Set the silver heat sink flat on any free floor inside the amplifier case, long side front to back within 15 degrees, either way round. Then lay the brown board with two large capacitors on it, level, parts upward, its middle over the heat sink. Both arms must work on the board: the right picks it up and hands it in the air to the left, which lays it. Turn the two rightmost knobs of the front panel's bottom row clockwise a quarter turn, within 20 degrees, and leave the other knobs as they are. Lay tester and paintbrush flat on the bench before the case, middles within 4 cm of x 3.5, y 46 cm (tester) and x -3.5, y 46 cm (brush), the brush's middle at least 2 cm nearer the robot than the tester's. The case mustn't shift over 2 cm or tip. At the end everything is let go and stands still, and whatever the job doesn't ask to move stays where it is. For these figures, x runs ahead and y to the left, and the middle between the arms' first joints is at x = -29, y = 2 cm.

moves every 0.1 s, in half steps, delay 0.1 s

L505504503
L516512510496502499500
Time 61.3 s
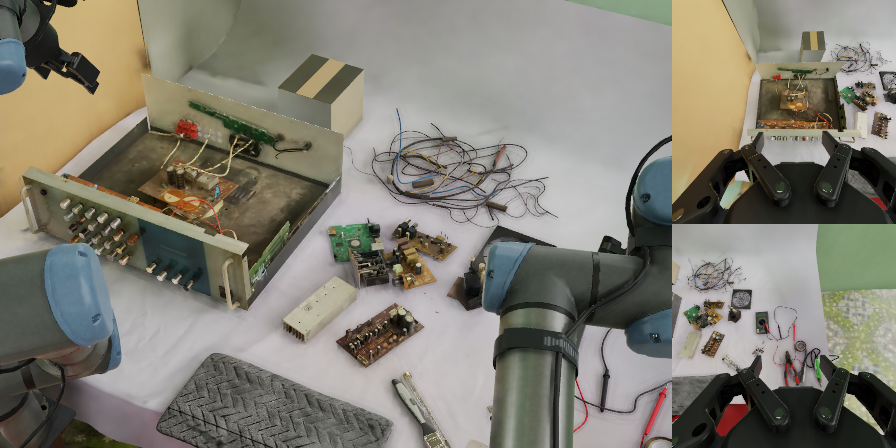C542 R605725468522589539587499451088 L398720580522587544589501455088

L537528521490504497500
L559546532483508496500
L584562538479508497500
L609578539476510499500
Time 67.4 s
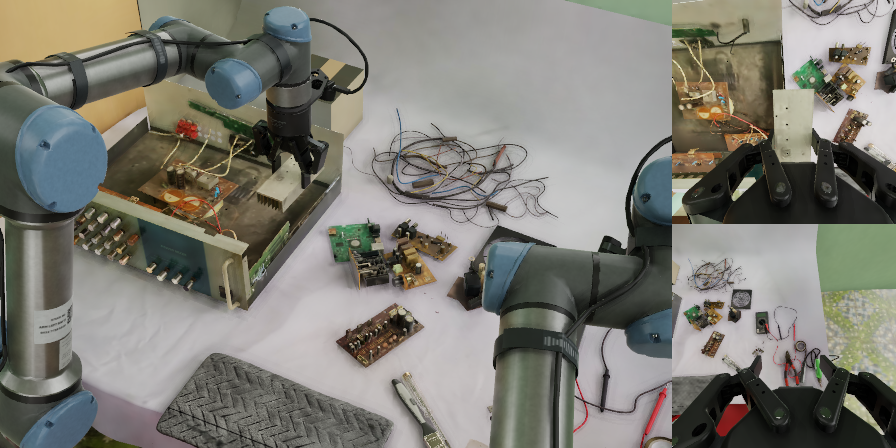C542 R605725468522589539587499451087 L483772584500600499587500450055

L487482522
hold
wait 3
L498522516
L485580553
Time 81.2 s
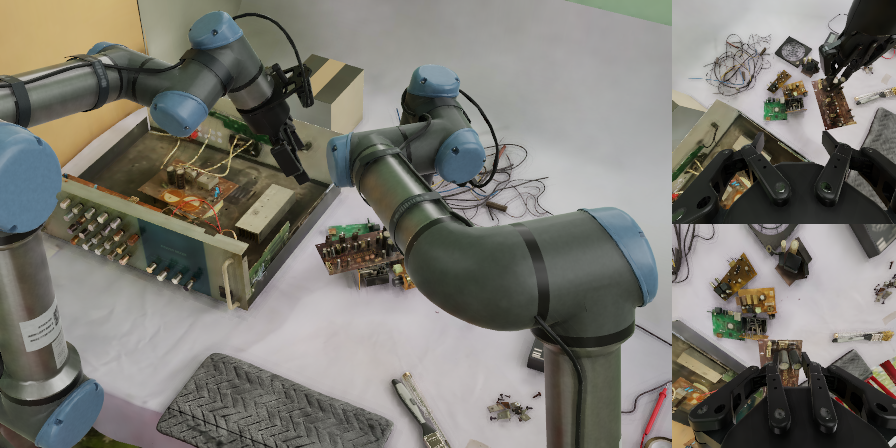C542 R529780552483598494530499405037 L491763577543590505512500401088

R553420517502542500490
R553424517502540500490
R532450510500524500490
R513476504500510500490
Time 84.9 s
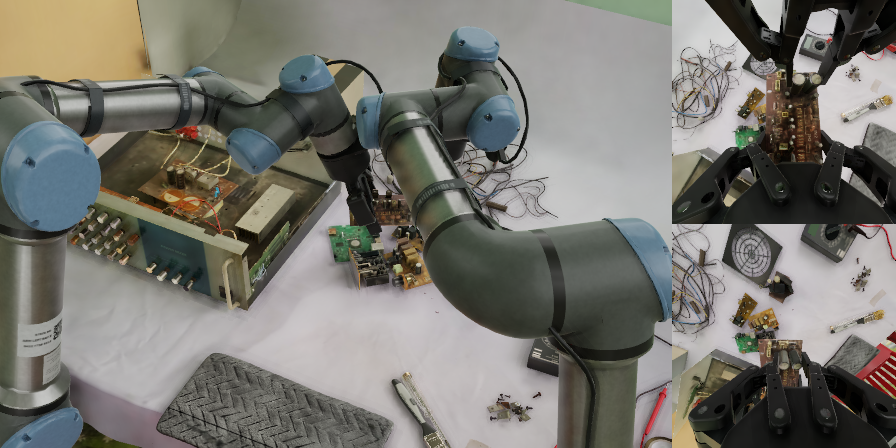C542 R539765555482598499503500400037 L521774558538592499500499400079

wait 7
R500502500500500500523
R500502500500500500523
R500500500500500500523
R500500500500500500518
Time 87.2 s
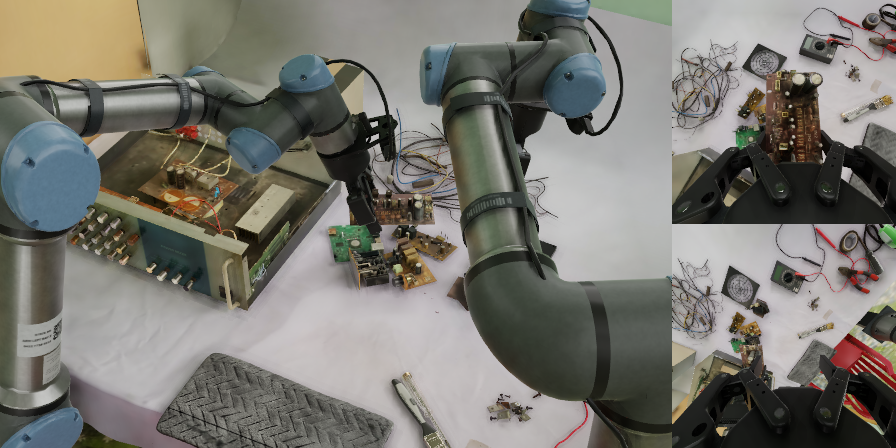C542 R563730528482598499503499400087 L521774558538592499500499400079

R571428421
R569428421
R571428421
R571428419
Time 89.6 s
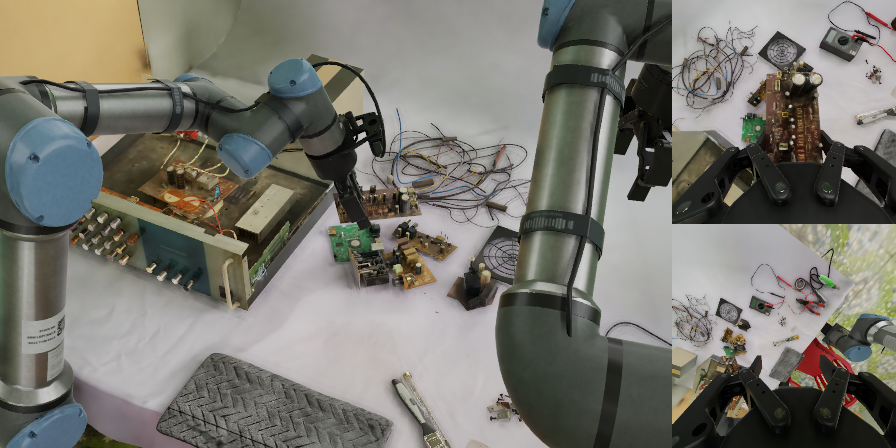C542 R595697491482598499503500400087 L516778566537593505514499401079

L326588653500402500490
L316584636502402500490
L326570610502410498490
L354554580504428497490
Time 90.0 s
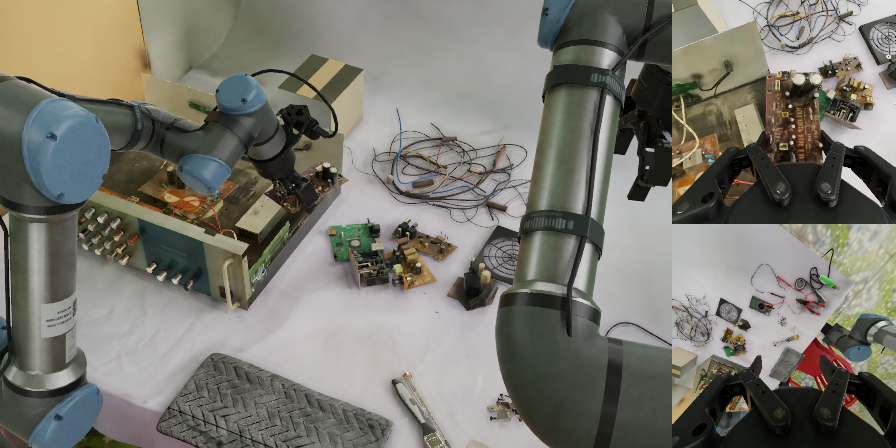C542 R595697491482598499503500400087 L482796596526593527572500431079

L404532546504454497490
L456514518502480500490
L489504506
hold
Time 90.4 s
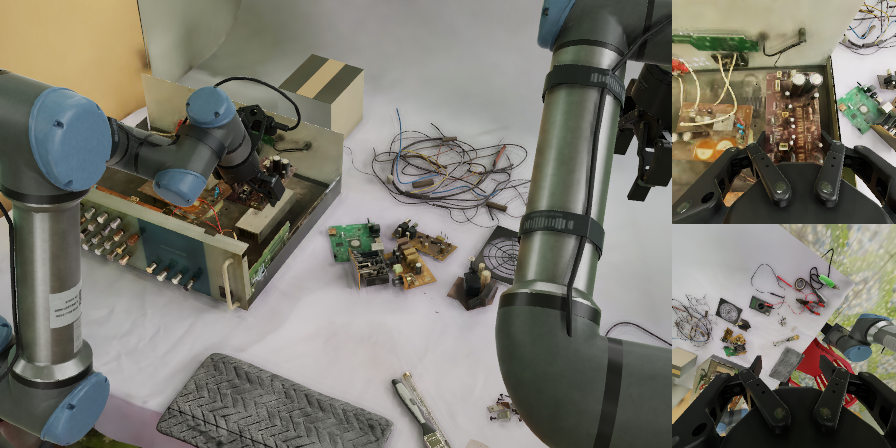C542 R595697491482598499503500400087 L466801604519592534588500452079

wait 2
L498512502
L498524500
L500532500
L500524500
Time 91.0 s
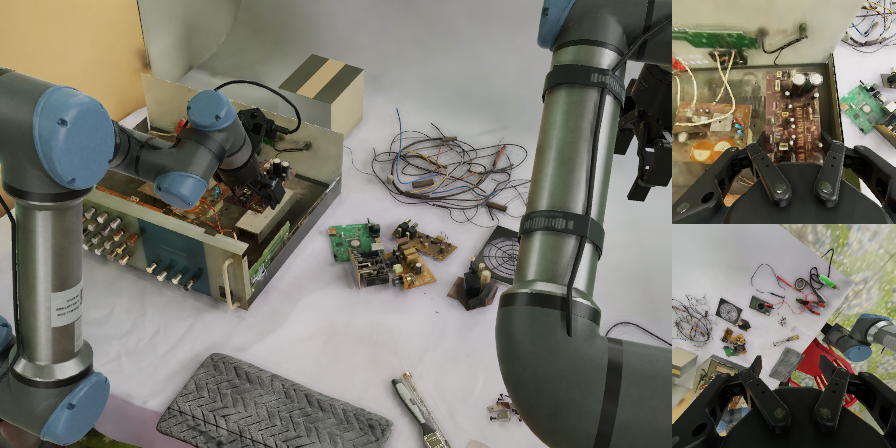C542 R595697491482598499503500400087 L466803604519592534588500452079

L500524500
L498526498
L498534498
L498524500
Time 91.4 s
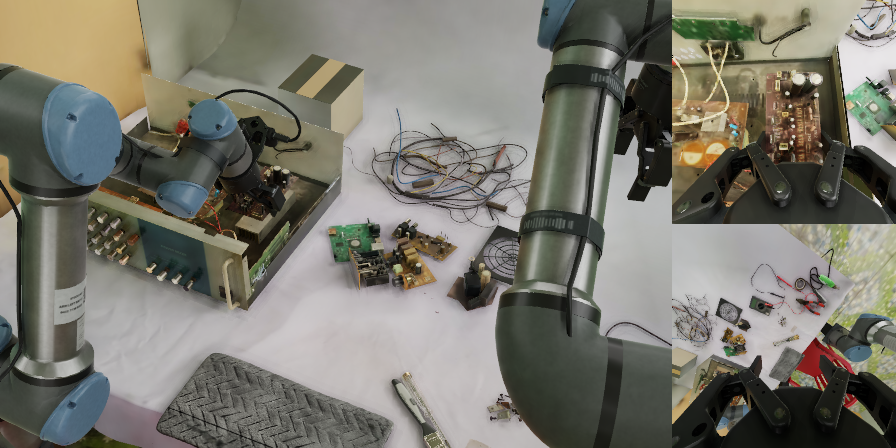C542 R595697491482598499503500400087 L466808604519592534588500452079

L500524500
L500526500
L500534500
L500524500
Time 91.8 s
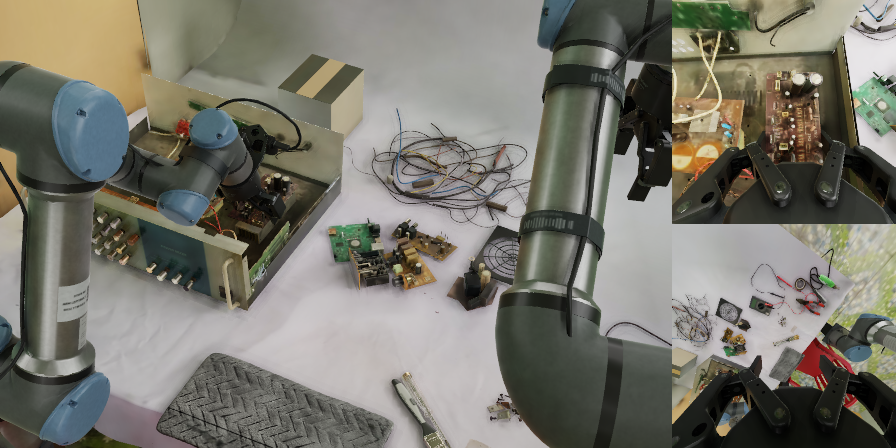C542 R595697491482598499503500400087 L466813604519592534588500452079

L498516498
L498508498
L498506498
L500502500
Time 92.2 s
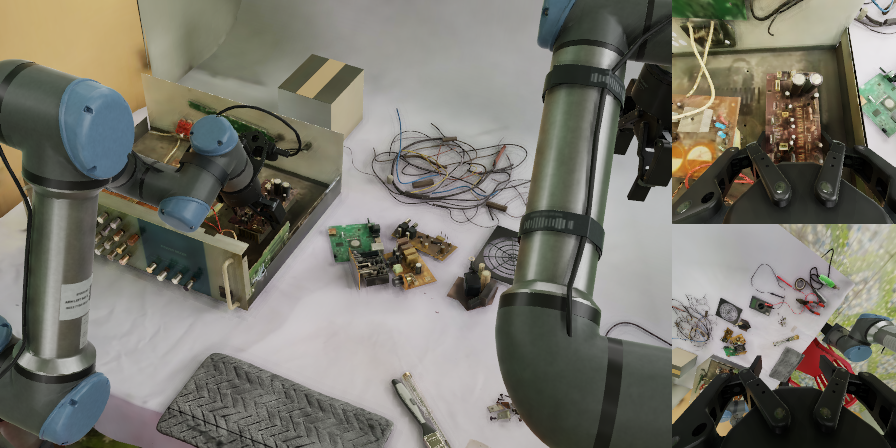C542 R595697491482598499503500400087 L466816604519592534588500452079

L500502500500500500514
L500502500500500500510
L500500500500500500510
L500500500500500500507
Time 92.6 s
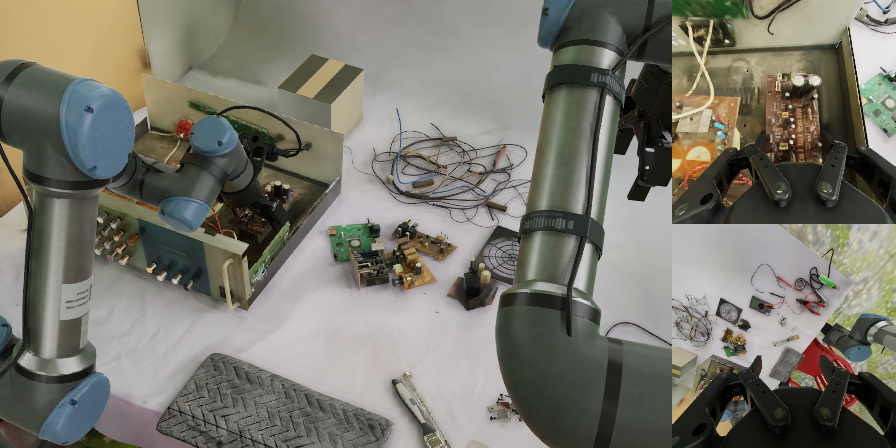C542 R595697491482598499503500400087 L466816604519592534588500452085

L500470500
L500442500
L498400498500498500460
L495382497500496500460
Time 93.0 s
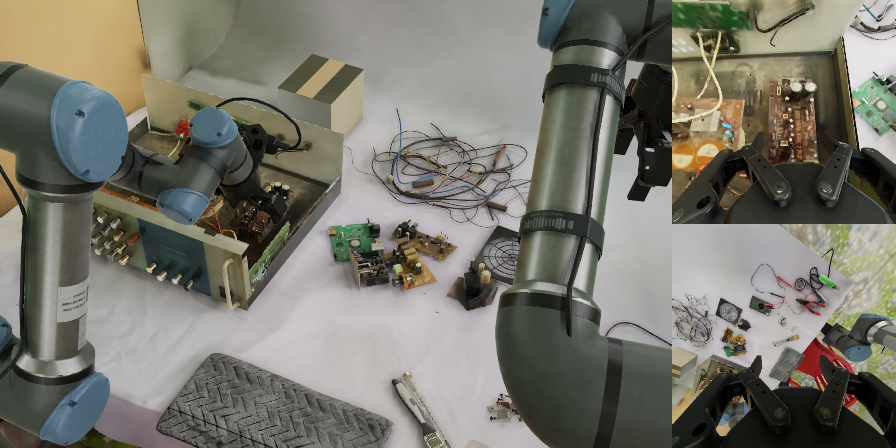C542 R595697491482598499503500400087 L466810604519592534588500452088

L482372484502488500460
L472376472504482499460
L453392452504470499465
L441406440504462501473
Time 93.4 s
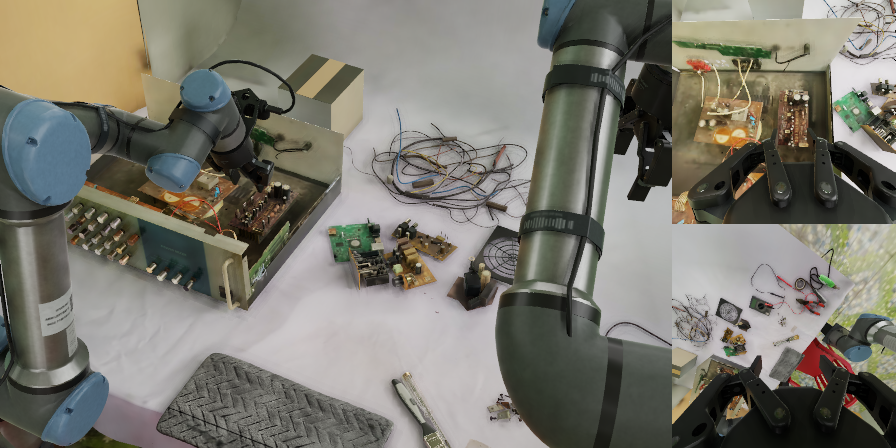C542 R595697491482598499503500400087 L463788600516592536592500460042

L431422431504456501484
L431428429504456501500
L431432429504456499500
L431432427504456499500
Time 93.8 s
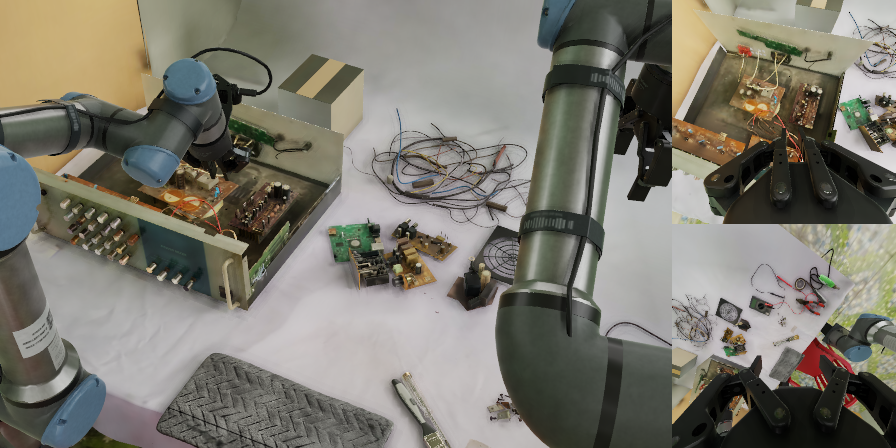C542 R595697491482598499503500400087 L451774588504591541599502486020

L429432427504456501500
L429432427504456501500
L429432429504456501500
L431430429504456499500
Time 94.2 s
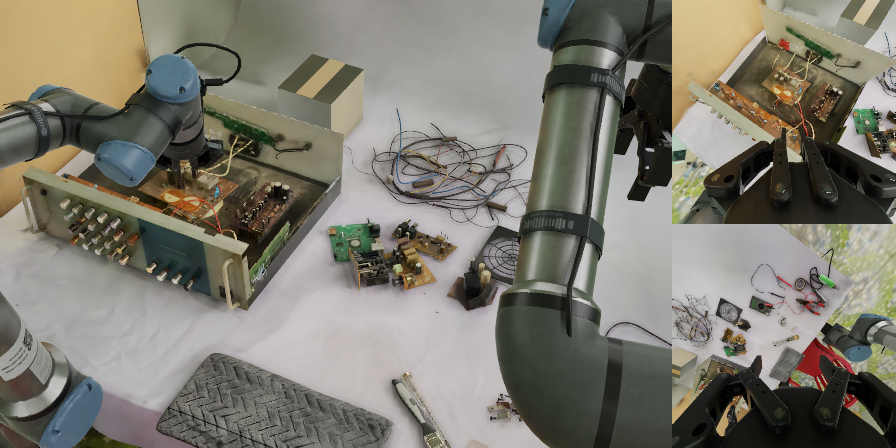C542 R595697491482598499503500400087 L438762575492590543599503514020

L431430429504456501500
L431432429504456501500
L431432429504456501500
L429432429506456499500
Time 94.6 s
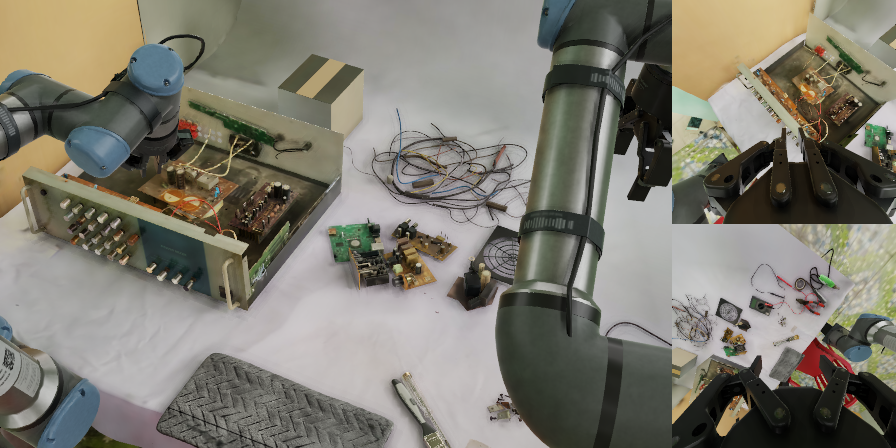C542 R595697491482598499503500400087 L425750562479589541591503541020

L429430427506456499500
L429430427506456501500
L431430427504456501500
L431432429504456501500
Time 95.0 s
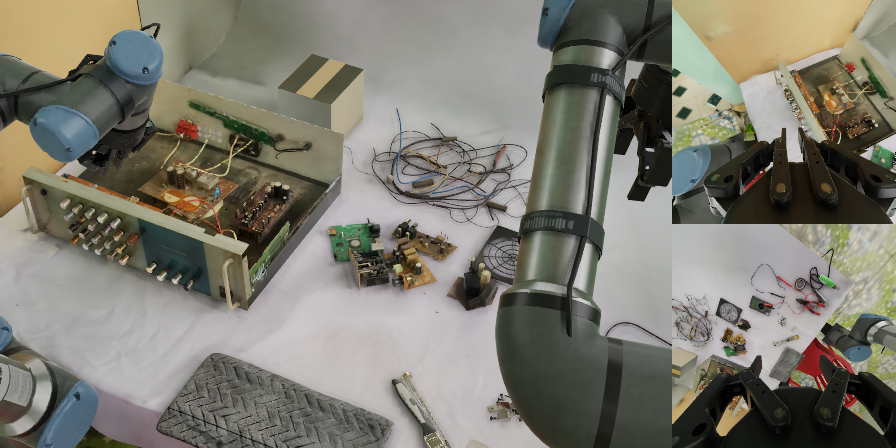C542 R595697491482598499503500400087 L412737549468588536576501565020

L433434431504458499500
L436438435504458499500
L460460459502474500500
L482482484502488500500
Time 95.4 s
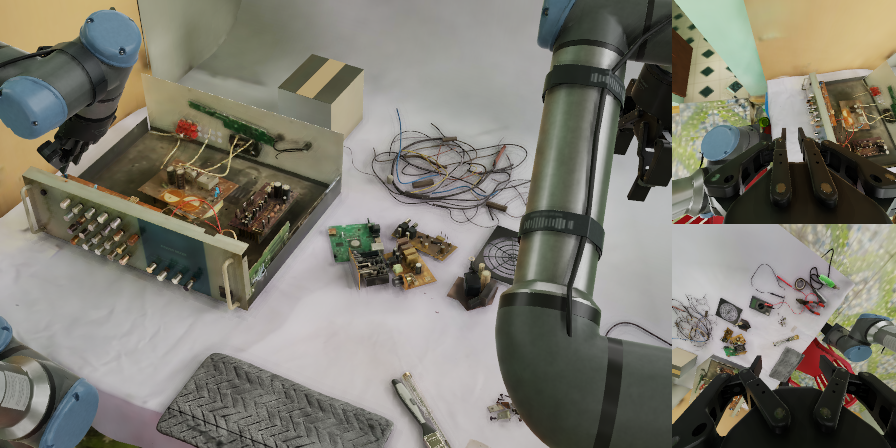C542 R595697491482598499503500400087 L402727538460587529559500581020

L498500500
hold
hold
hold
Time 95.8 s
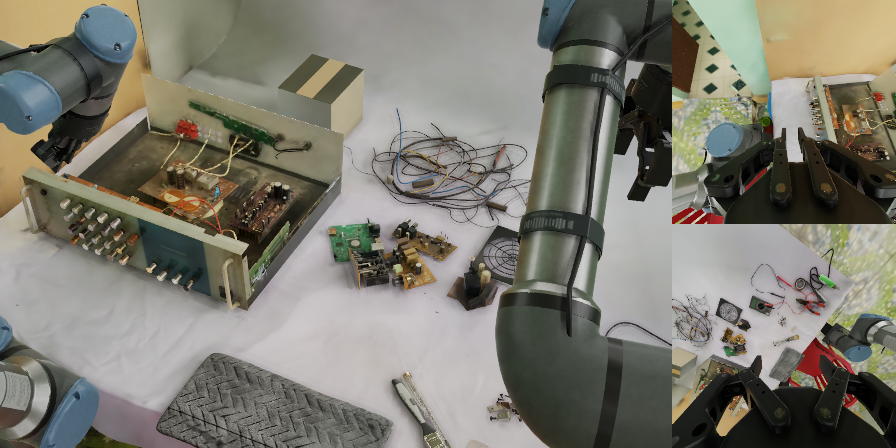C542 R595697491482598499503500400087 L399725536459587527555500584020

hold
L502508500498498500500
L507532503492492497500
L513570508482482490500
L518610512473470484500
L522640511467460479500
L523662507462450475500
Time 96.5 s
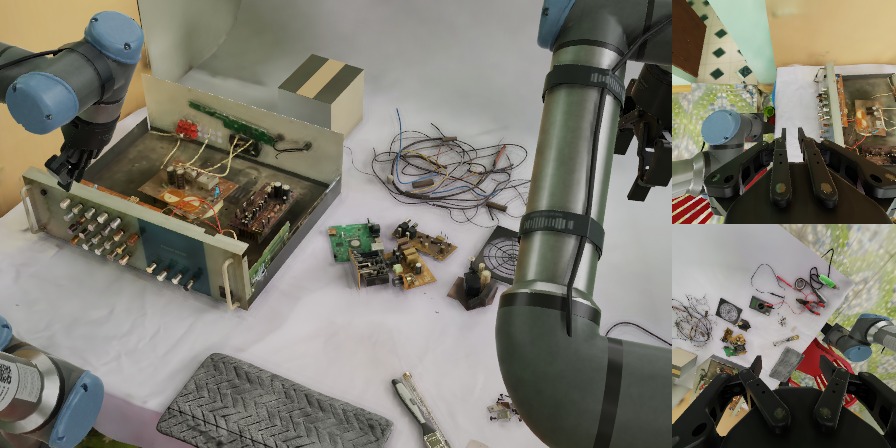C542 R595697491482598499503500400087 L402739537462592512544506590020

L527676502459440470500
L530682498456432464500
L536680495455424458500
L542670494455418454500
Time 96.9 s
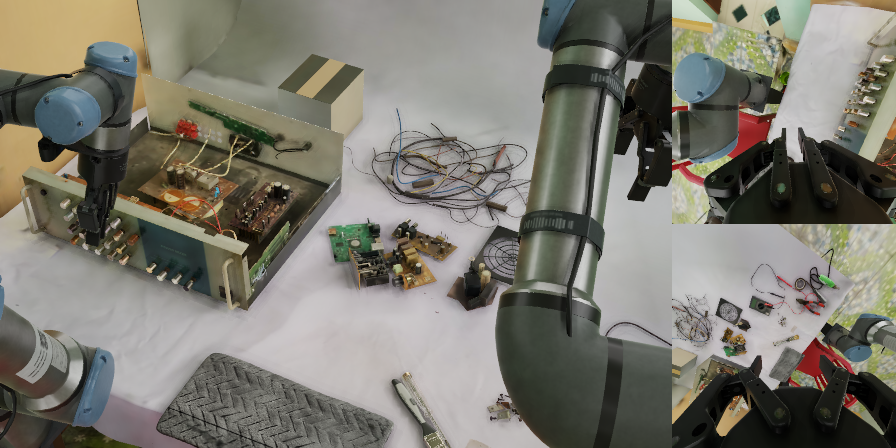C542 R595697491482598499503500400087 L407771538484596476511526596020

L548654495457412452500
L555634502458408449500
L556610510463406451500
L556588522467408450500
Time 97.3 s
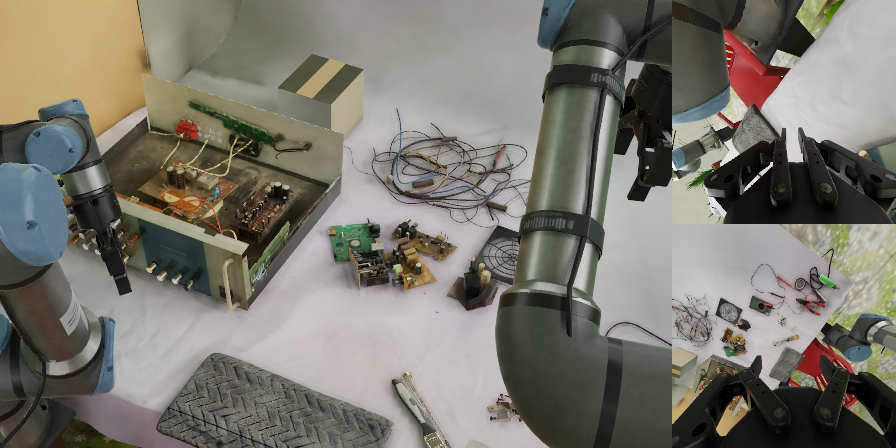C542 R595697491482598499503500400087 L416798537533583456472553580020

L551564533471410454500
L543546544473414455500
L533528550478422461500
L523518549483432464500
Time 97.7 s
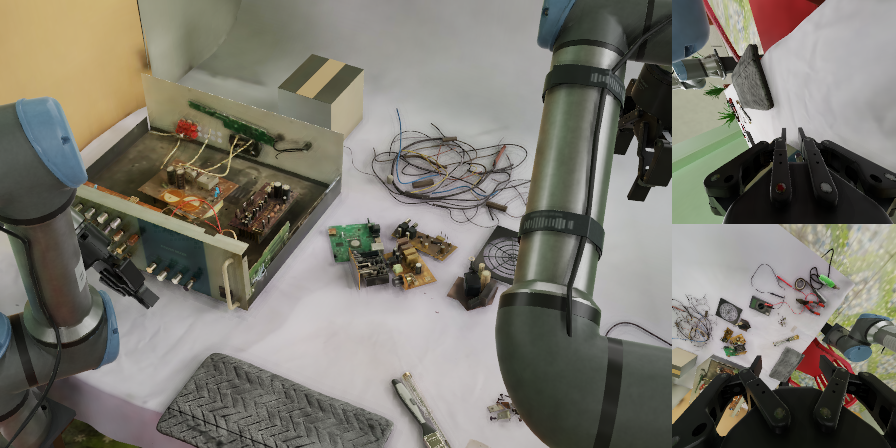C542 R595697491482598499503500400087 L425810544576560474455577546020

L515508544486444472500
L507504537489458477500
L501500524494474487500
L502500512499488494500
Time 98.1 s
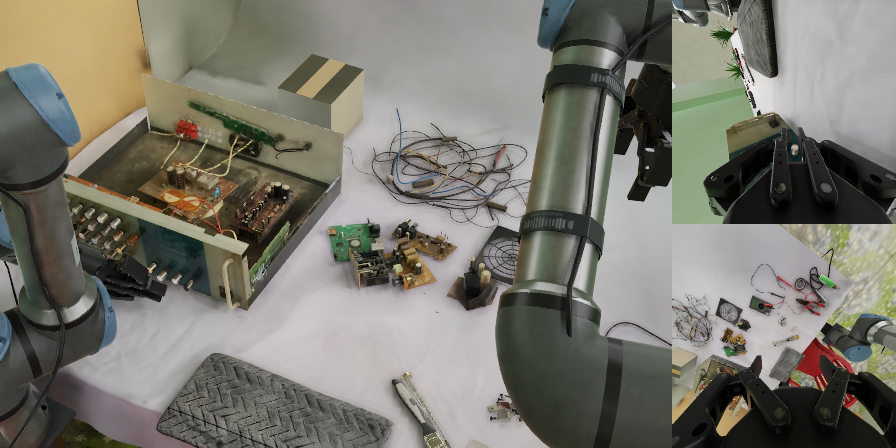C542 R595697491482598499503500400087 L427811551590544497458587524020

hold
hold
hold
hold
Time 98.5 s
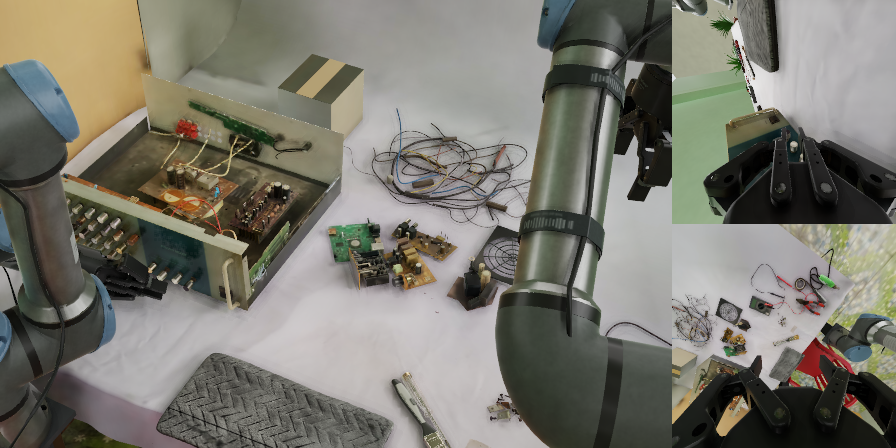C542 R595697491482598499503500400087 L427811552590543500458588523020

L508502511500498500500
L523506531504492497500
L530506538504490497500
L520502525504494497500
L507500507
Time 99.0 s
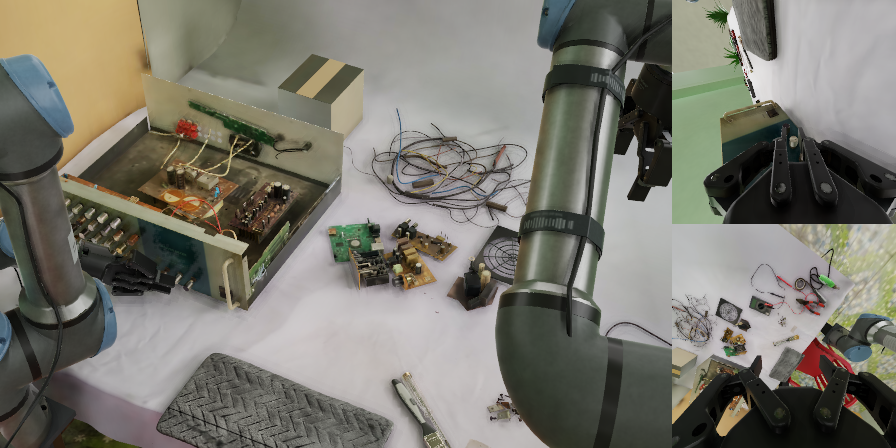C542 R595697491482598499503500400087 L430812556591542505458588523020

hold
hold
hold
L500500500498500500480
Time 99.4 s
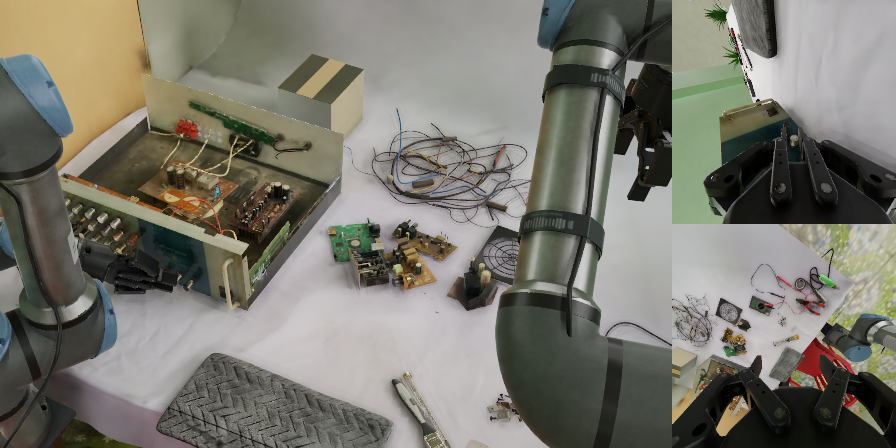C542 R595697491482598499503500400087 L431812557591542505458588523020

L500500500498500500480
L500500500500500500481
L500500502500500498487
L500500502500500500487
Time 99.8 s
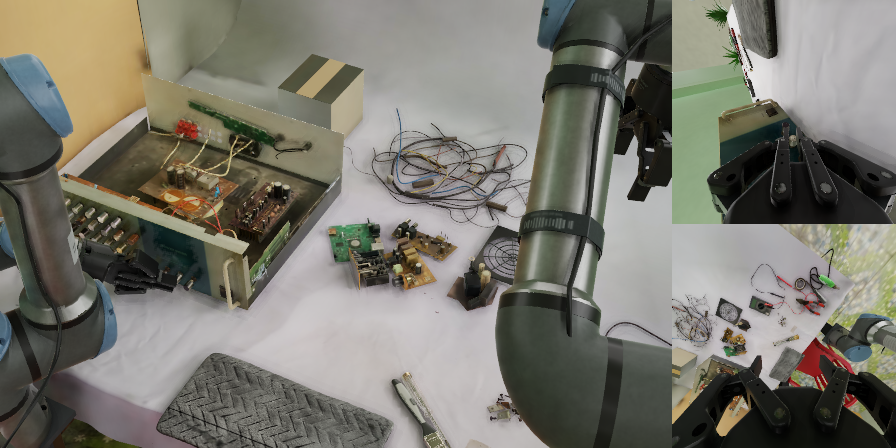C542 R595697491482598499503500400087 L431812557591542505458588522014

L498498502500500500487
hold
hold
hold
